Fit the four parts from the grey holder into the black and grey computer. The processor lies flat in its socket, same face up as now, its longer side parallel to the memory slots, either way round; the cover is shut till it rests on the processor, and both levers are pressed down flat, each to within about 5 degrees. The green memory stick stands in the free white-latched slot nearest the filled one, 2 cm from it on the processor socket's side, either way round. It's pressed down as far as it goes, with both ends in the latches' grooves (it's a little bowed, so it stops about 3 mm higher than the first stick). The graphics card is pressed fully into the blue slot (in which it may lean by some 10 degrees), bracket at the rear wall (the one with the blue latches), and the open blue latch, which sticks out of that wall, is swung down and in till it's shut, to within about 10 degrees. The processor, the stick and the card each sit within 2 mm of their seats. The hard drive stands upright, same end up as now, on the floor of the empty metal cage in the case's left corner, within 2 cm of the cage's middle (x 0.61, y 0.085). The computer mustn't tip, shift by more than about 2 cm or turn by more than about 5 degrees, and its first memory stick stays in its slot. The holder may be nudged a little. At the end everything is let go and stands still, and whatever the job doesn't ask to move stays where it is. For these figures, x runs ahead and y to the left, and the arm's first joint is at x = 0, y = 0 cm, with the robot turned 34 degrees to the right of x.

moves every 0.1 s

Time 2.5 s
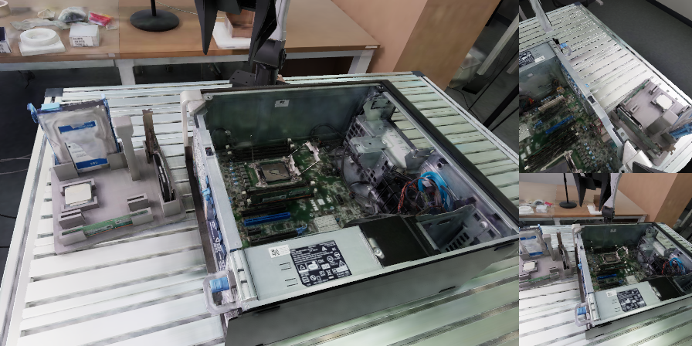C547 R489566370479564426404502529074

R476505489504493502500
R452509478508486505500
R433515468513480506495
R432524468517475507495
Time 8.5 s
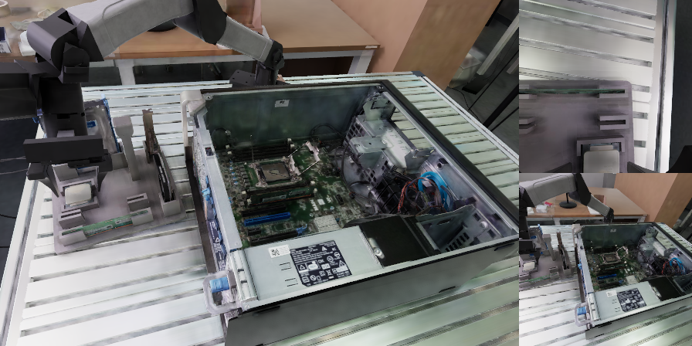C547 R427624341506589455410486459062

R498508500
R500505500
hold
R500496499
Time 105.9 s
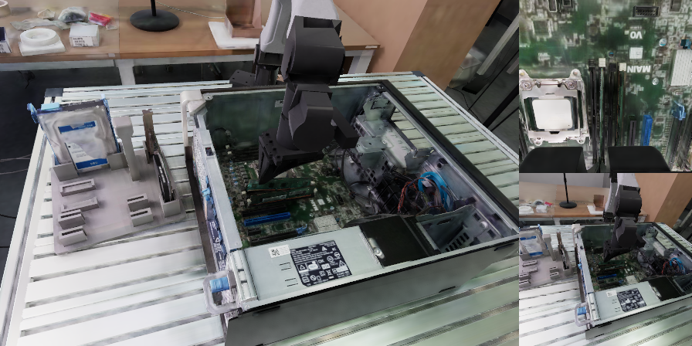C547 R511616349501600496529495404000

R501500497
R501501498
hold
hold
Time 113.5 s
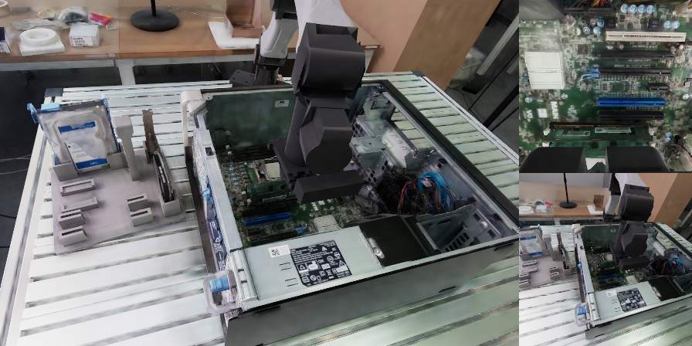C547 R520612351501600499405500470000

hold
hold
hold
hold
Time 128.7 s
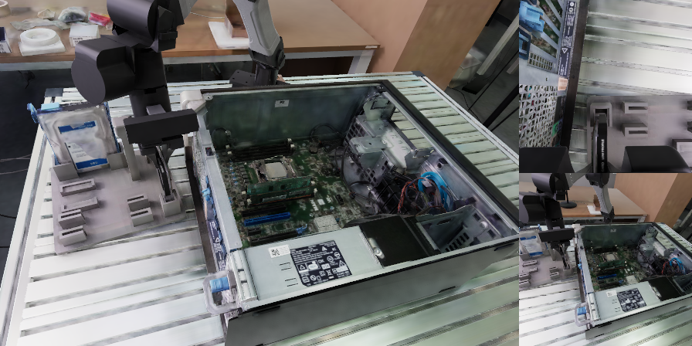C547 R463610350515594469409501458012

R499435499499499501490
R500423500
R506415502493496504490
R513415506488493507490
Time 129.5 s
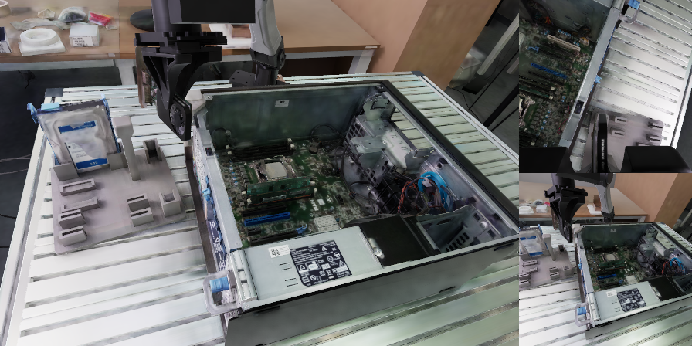C547 R475574346514590459425483436012

R573472487491456511490
R567482487492457511490
R564484486491457512490
R564480486489457512490
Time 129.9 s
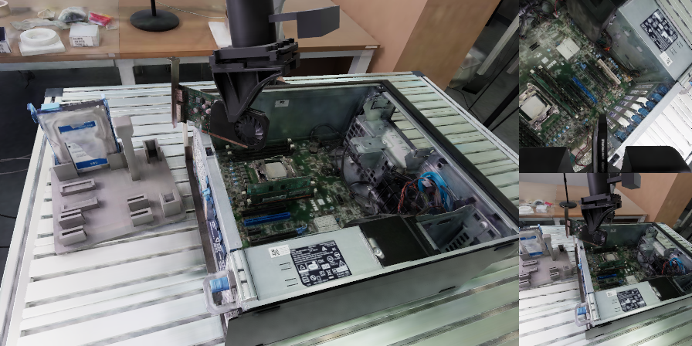C547 R496575343523592467457479412012

R566477484487456512490
R565478484486456512490
R555499485492459512490
R545519485498463511490
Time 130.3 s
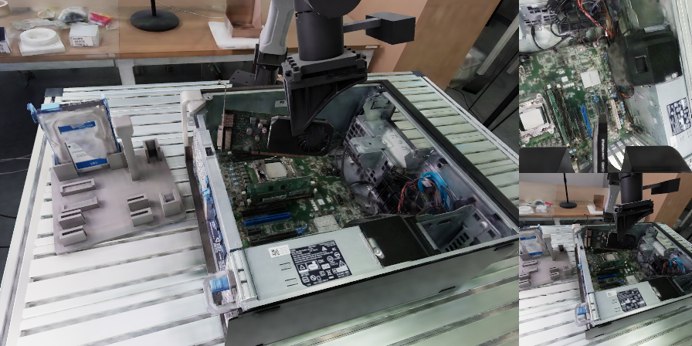C547 R521575338529592474507471405012

R521545487506474509490
R503567489513483507490
R490568493514491505490
R487557493512494504490
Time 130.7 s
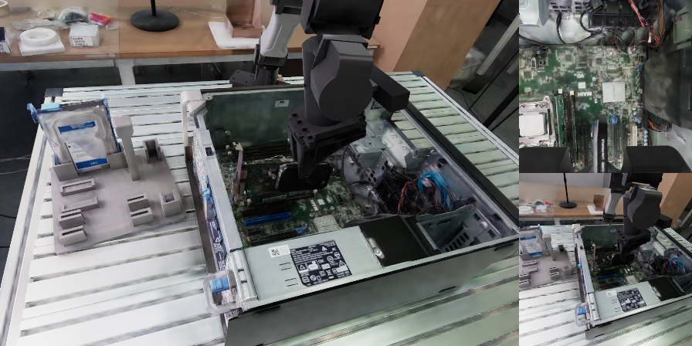C547 R524598338526596497526490404012

R490535491505496502490
R493519490501497501490
R497502490497498501490
R499494490495499500490
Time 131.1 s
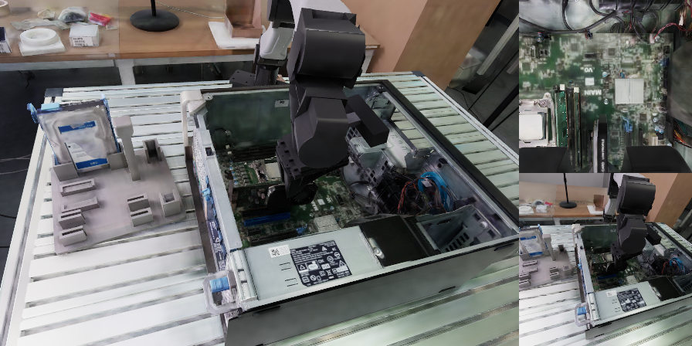C547 R522608338525597505528498404012

R499491490495499500490
R499491490495499500490
R499491490495499500490
R499490490495500500490
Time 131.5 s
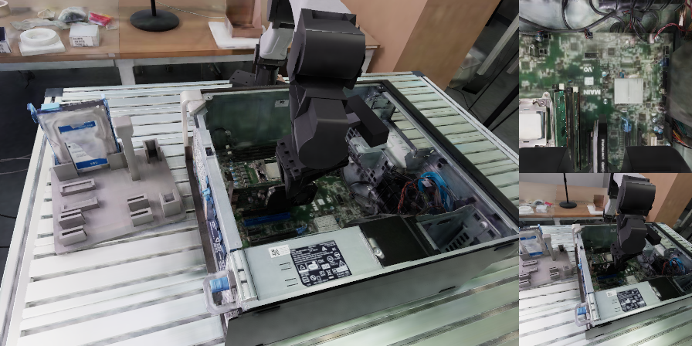C547 R522608337525597505529498404012

R499491492495500500490
R500494495497500500490
R500496497
R500496498
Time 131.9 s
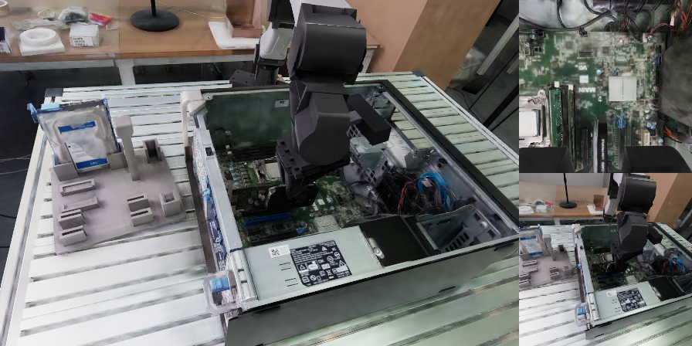C547 R522607336525597502529495404012

R500497499
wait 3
R498503501
R496507500502500501490
R495509500503500501490
R494511499503500502490
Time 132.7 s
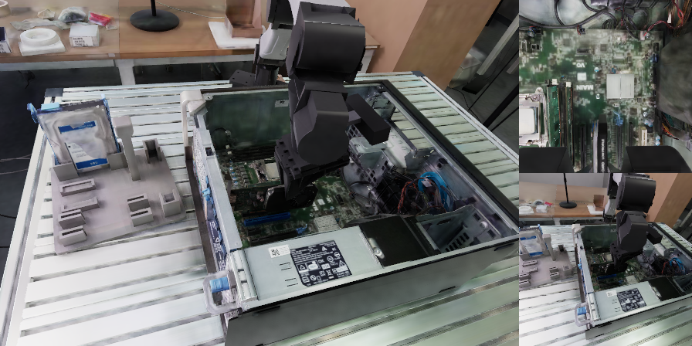C547 R521606335525597501529494404012

R495512500504500501490
R495511501504500501490
R495510501504500501490
R495509501504500501490
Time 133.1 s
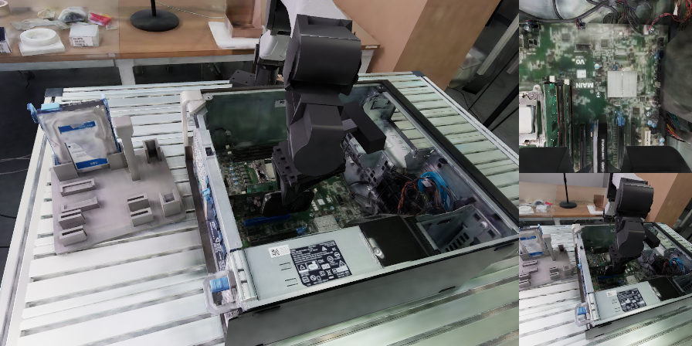C547 R520609334524597503529496404012

R495507502503501501490
R495506502
R495505502
R495504502
R495504502
R496504502
R496504502
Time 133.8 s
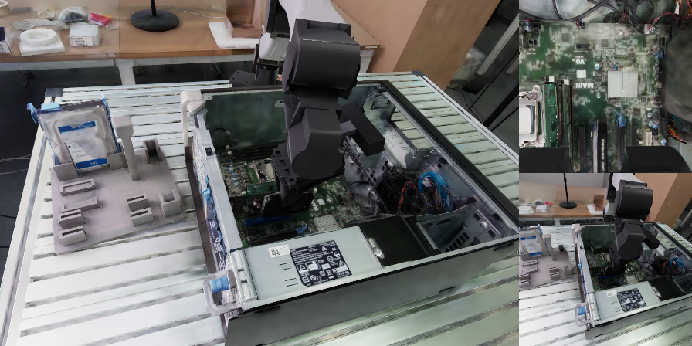C547 R520610334525597505529497404012

R497504502
R497502501
R497501500
R497500500
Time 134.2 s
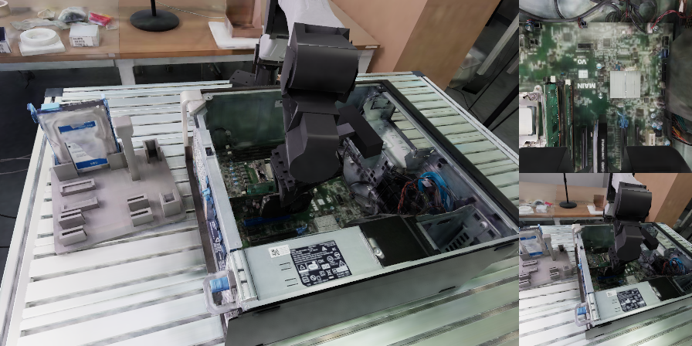C547 R520611335525597506529499404012

R498500500
R498499500
R498500500
R498500499
R498500500
R498499500
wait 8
R499501500
R499501500
R499501499
hold
R499506499
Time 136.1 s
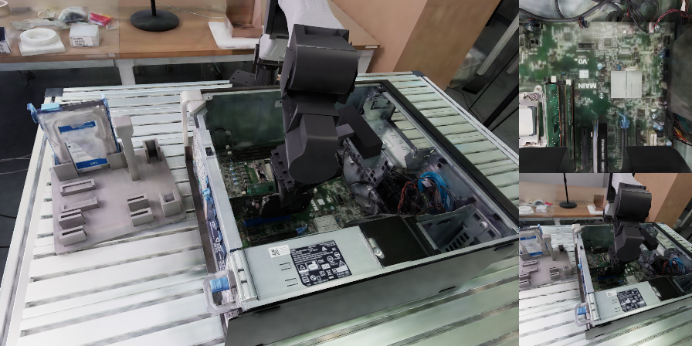C547 R520611335525597506529499404012

R499507499
R499508499
R499508498
R499509498
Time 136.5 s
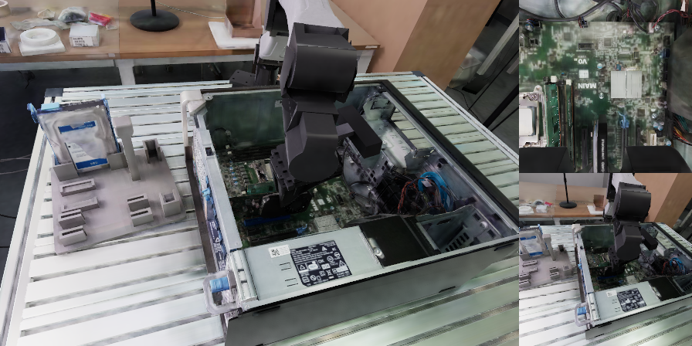C547 R520611335525597506529498404012

R499509498
R499509498
R499510498
R499510498
R499510498
R499510498
R499511498
R499511498
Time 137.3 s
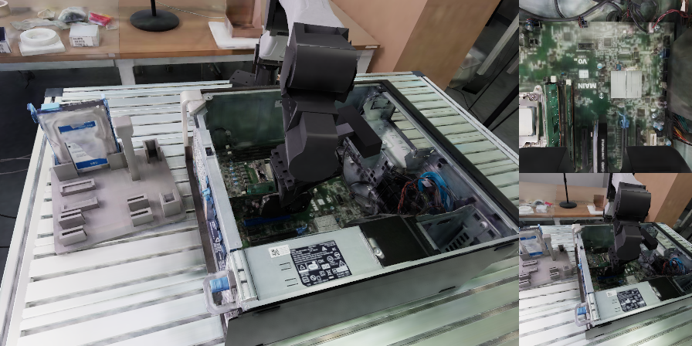C547 R520611335525597505529498404012

R499511498
R499511498
R499511498
R500500500
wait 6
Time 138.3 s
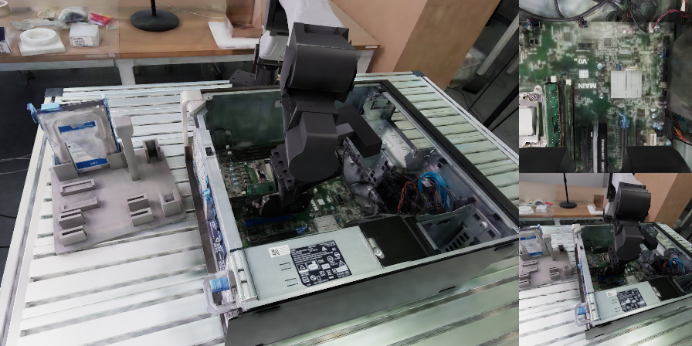C547 R520611335525597505529498404012

hold
hold
hold
R500498500
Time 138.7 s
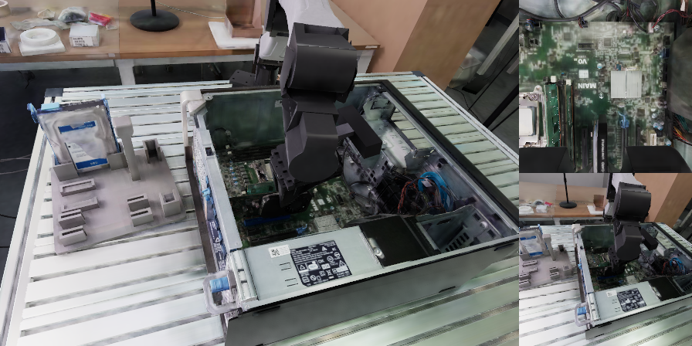C547 R520611335525597506529498404012

R501496500
R501495501
R502493501
R502493501
